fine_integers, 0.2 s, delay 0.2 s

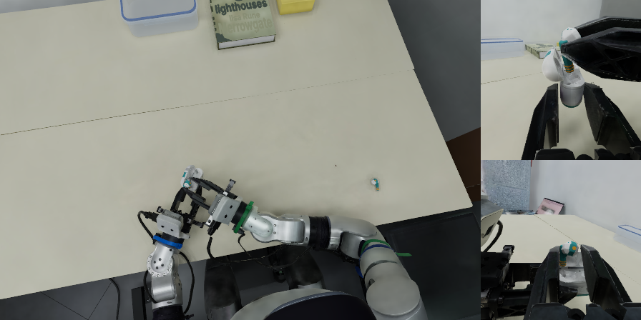R 290 123 125, 67 74 3, 72 -66 20, 18. L 295 122 82, 83 -55 5, -55 -83 3, 21. Camera 151 52 762, 26 -6 -96, -23 -97 1
28982,12295,12519,-16673,-9565,-18861,1828,29518,12192,8171,18364,-5227,19155,2097

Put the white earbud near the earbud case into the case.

29066,12078,11492,-16684,-9572,-18859,1238,29518,12193,8175,18363,-5225,19153,0
